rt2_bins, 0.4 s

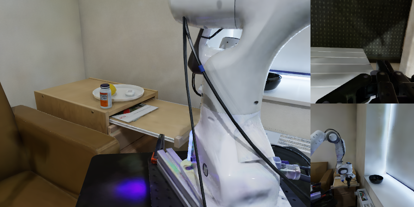R 453 -129 5, 9 11 -99, 59 80 14, 0. Camera -412 173 412, 94 -7 -34, -7 -100 0

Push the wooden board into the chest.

0 127 133 119 130 127 126 255
